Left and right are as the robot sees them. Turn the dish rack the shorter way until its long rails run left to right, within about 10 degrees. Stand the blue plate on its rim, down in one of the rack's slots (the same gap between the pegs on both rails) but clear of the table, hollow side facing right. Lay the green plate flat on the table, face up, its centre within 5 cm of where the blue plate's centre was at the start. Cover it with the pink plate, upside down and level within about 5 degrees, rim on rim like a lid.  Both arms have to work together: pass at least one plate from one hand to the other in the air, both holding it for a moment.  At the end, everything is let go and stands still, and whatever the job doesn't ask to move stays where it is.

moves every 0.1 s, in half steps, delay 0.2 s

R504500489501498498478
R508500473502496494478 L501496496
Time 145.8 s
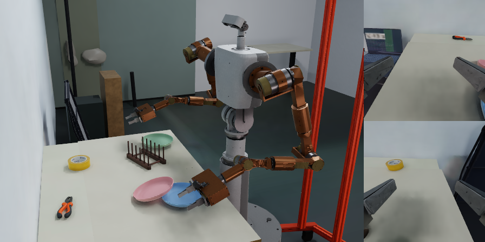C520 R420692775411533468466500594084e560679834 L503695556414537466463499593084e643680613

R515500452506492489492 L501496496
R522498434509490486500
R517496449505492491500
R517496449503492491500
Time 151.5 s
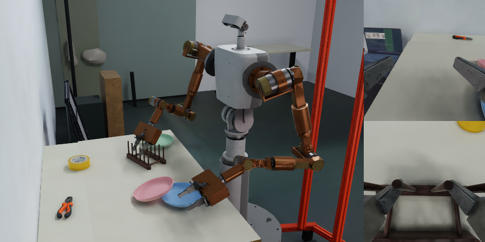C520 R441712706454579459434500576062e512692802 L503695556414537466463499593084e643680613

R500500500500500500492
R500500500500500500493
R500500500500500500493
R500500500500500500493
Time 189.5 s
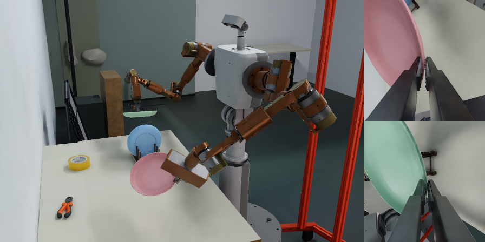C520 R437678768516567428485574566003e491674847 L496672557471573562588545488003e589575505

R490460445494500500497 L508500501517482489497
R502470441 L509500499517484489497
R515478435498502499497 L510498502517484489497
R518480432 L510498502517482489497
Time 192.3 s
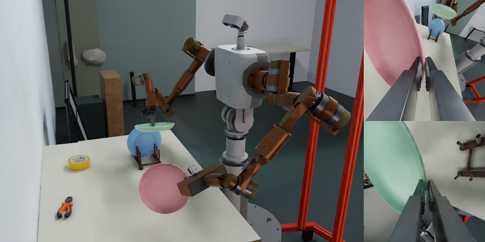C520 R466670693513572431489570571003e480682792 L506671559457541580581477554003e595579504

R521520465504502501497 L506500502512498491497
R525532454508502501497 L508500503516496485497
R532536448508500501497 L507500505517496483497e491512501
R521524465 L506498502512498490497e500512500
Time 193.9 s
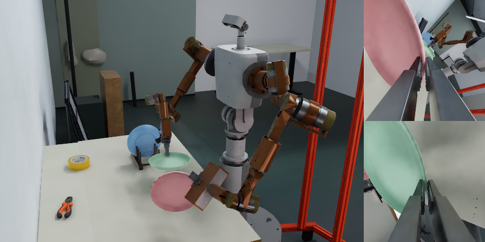C520 R485695658509583445490556582003e488681768 L511670561462521590558429541003e583584504

R515530469504500501497 L504500501512496490497
R521542459506500500497 L506498502516496485497
R523548455506500500497 L508498503519496483497
R517528470e483486481 L506500502512498490497
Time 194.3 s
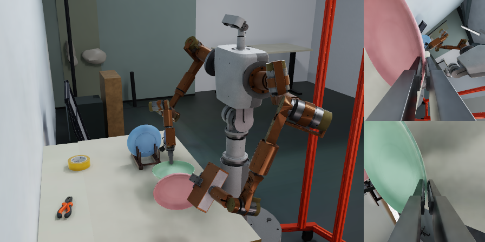C520 R489701651508585448490553584003e488679763 L512670562461516591551422535003e581585504

R513534475502500501497e478488490 L506500502513498488497
R510548474 L508500503516496485497e498514499
R511548476 L507500505516496485497e500514500
R510532484502500501497 L506500502510498489497
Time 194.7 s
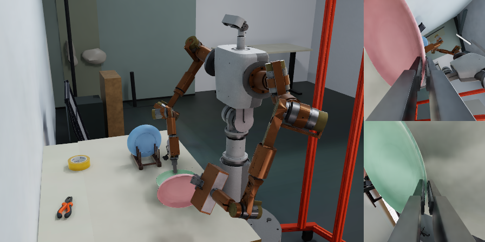C520 R493711642508587450490550586003e487677758 L514670562461509592540412526003e578587505

R506526489e483490494 L506500502510498489497
R505526491e477490498 L506498502513496488497
R501522492 L506498502513496488497
R502520494 L504500501510498491497
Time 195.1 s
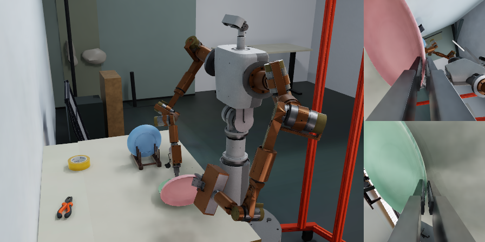C520 R496718639508587451489549586003e488676756 L515670563459504591532407519003e577589505

R502516494 L504500501509498493497
R501510498e478492501 L502500501506500496497
R501506498e474490501 L504500501512498490497
R499506497 L508498503520496480497
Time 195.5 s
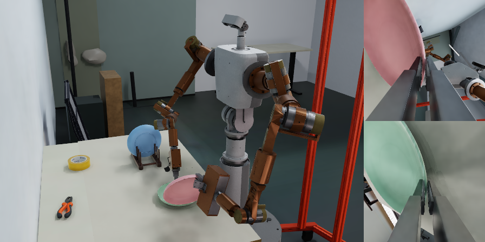C520 R496722638508587452489549587003e486676756 L516670563458501591525404512003e576591505

R500508500 L508498503517496483497
R500504500 L508500503516496485497
Re478490501 L509500503520496480497
Re475488499 L508500503516496485497
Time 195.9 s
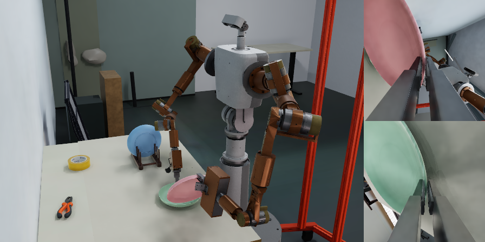C520 R496723637508587451489549586003e484674756 L517670564456495589514401502003e574593506

L504500499510498491497
L502500501506498496497
hold
hold
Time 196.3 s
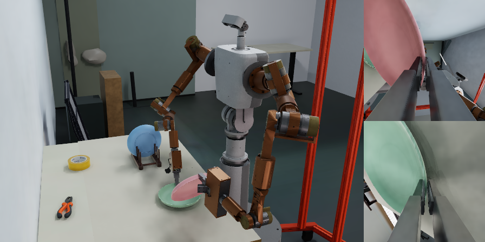C520 R496724638507587452489549586003e481673756 L518670564453491588505400492003e573595506

hold
hold
hold
hold
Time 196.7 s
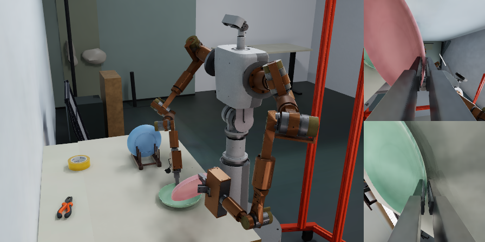C520 R496724638508587451489549586003e481673756 L518670564453490588505400491003e573595506

R499500502500500500521
R499498502500500500521
R500488506500500500509 L498500512
R499478515 L493502525
R495464524496500499500 L489502547
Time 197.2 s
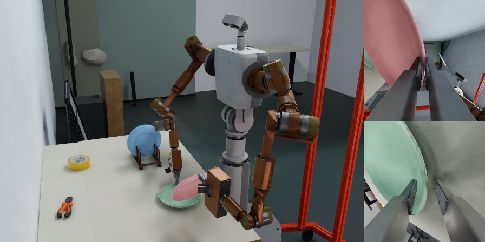C520 R496723638508587451489549586023e481673757 L518670565453490587505400491003e572596506

R494456534492500499500e469502538 L485504563
R493466530494500500500e469500533 L487502553
R492468533492500499500 L487504553498502499497
R492460540487498500500 L484506562
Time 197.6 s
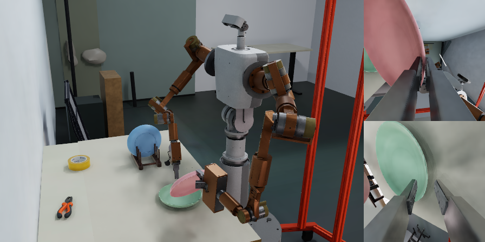C520 R495715642508585448490553584023e477674762 L516671575453490587504400491003e570596507

R490458543485498499500 L483504568e490516505
R493474530490500498500 L490502545e499514502
R495482526492500499500 L489508541
R495476530487500500500 L479514556
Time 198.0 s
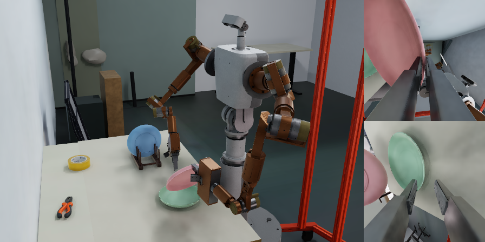C520 R494708650509580441489559580023e473675772 L512671587454491588505400492003e567598508

R495474532487498500500 L477514564
R496484522492498499500 L486510539
R497490514 L486510531e491520507
R498492510498500499500 L484512532e491522507
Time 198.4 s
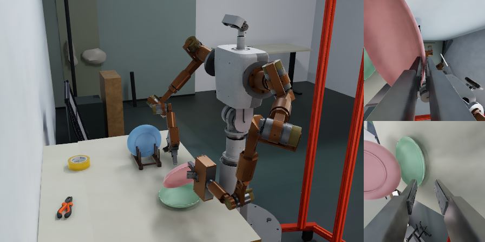C520 R493703655510575435489566575023e472677781 L509674598453491588504400492003e562602510

R497494508496500499500 L487512529
R497496508 L489510524
R499496508 L491508520
R501496504 L494506517
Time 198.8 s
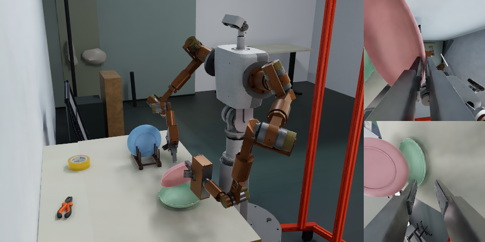C520 R493701657511574433489568573023e472678784 L506676603453491588504400492003e559605511

L497504508
L498502506
L495502509
L494504511
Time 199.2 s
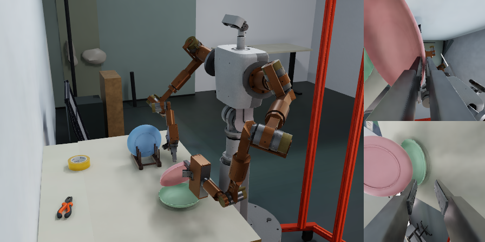C520 R493701658511573433489568572023e472678784 L505677606453491588504400492003e557607513

L497504509e504512501
L497504509e506512500
L497504508
L499502504
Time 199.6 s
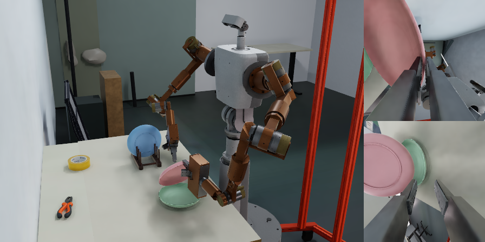C520 R493701658511573433489568572023e472678784 L503678608453491588505400492003e556608513

hold
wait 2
L500516500
L500528500
L500528500501500498497
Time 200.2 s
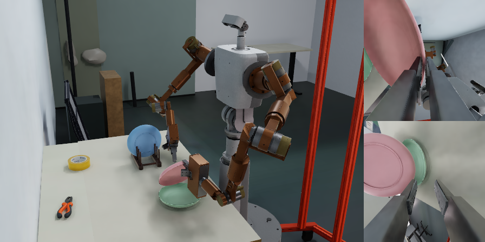C520 R493701658511573433489568572023e472678784 L503679609453491588505400492003e556609513

L500514500
L502512501
L500514500
L499514502
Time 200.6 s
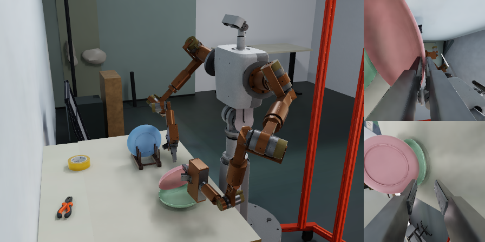C520 R493701658511573433489568572023e472678784 L503683609453491588504400492003e555612515

L499512502
L500510500
L500510500
L500512500
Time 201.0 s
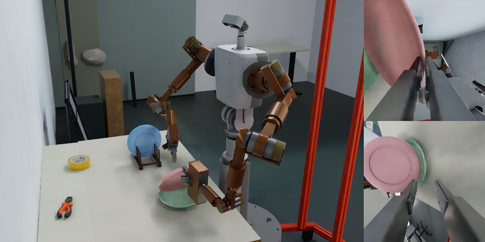C520 R493701658511573433489568572023e472678784 L503686609453491588504400492003e554614516

L502508501
hold
hold
hold
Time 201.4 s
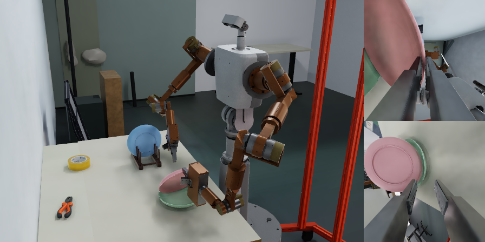C520 R493701658511573433489568572023e472678784 L503687609453491588504400492003e553616516

hold
L505494491494500498519
L509488482489500496519
L509502476482500491508
L509518476478500490500
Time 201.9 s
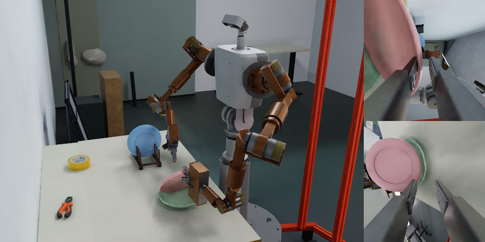C520 R493701658511573433489568573023e472678784 L504687608453494588503400494018e554614515

L512526474478500490500
L511528476479500488500
L506516485488500493500
L504514489489500496500e522490491
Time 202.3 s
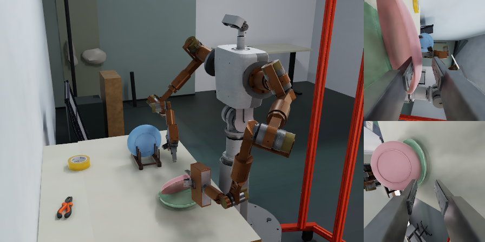C520 R493701658511573433489568573023e472678784 L506691603454511588495401510022e559606512

L506520489488500493500e525490490
L506520489488500493500
L503514492491500495500
L502510494495500496500
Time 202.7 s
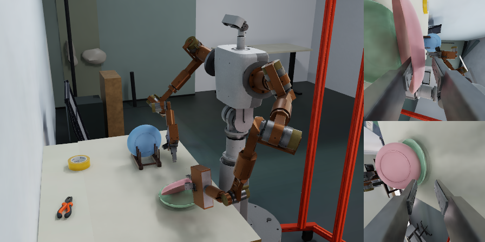C520 R493701658511573433489568573023e472678784 L508695600455522586490402519022e563603510

L502510494494500498500
L502510494494500498500
L501508496495500496500
L501508496493500495500
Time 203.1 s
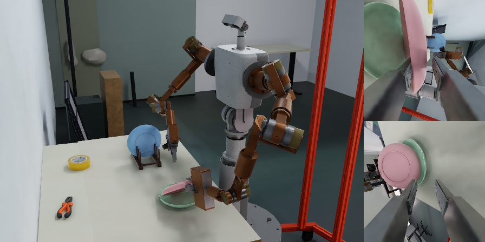C520 R493701658511573433489568573023e472678784 L508697599455526585488404523022e564601509

L502510494494500498500e515498495
L501506496e514502497
hold
hold
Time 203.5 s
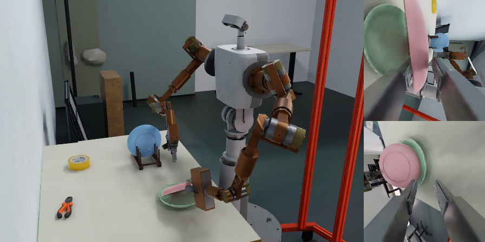C520 R493701658511573433489568573023e472678784 L509699598456531584486405528022e565601509

hold
hold
L499504504486500493540
L497510509475500487540
L492512510469500485540
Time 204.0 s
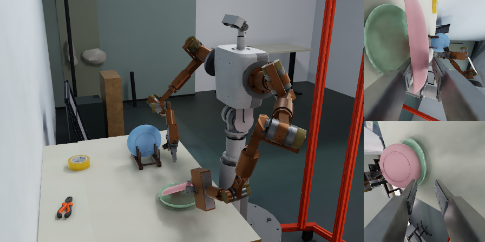C520 R493701658511573433489568573023e472678784 L509700598456534583484406530032e566600509

L491518512466500483522
L489522513466500483507e509496499
L491528514466500481500e511518500
L498538510473500486500
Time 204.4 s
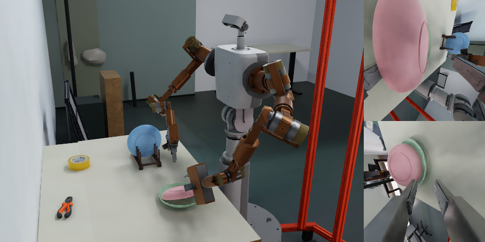C520 R493701658511573433489568573023e472678784 L507704600462557573474418551083e567595508

L502538507484500490500
L505528504492498493500
L501522503493500495500e510532502
L503522503493500495500
